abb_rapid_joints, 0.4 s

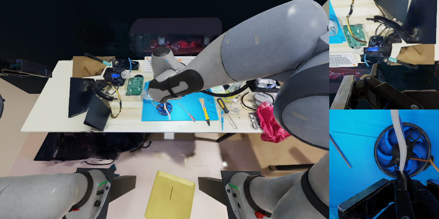R joints 32 29 8 -113 -6 140 35, 457 22 48, -4 -2 -100, -15 99 -1, 6. L joints 4 -64 8 -159 3 126 9, 349 431 399, 49 0 -87, 1 100 1, 88. Camera 73 2 704, 44 2 -90, 2 -100 -2
T_ROB_R: MoveAbsJ [32.4,28.7,8.2,-113.3,-5.6,139.8,35.2], vmax, fine, tool0;
T_ROB_R: g_MoveTo 6.1;
T_ROB_L: MoveAbsJ [4.1,-63.5,7.6,-159.2,2.6,125.9,9.1], vmax, fine, tool0;
T_ROB_L: g_MoveTo 88.0;

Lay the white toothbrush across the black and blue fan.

T_ROB_R: MoveAbsJ [32.8,29.5,7.9,-112.5,-4.7,139.9,34.9], vmax, fine, tool0;
T_ROB_R: g_MoveTo 0.0;
